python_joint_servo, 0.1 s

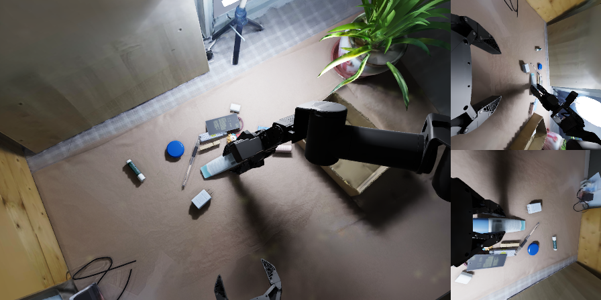R joints -56 -8 75 -56 -16 26 41, 516 113 23, 9 56 -82, 100 -4 8, 44. L joints 59 15 2 -142 10 25 3, 260 223 91, 80 -11 -59, -13 -99 1, 108. Camera 365 207 994, 18 -10 -98, -46 -89 0
right.servo_j([-0.970, -0.135, 1.317, -0.979, -0.272, 0.458, 0.712])
right.gripper.move(0.044)
left.servo_j([1.034, 0.264, 0.038, -2.482, 0.175, 0.428, 0.044])
left.gripper.move(0.108)

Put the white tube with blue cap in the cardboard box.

right.servo_j([-0.998, -0.220, 1.300, -1.169, -0.300, 0.571, 0.719])
right.gripper.move(0.028)
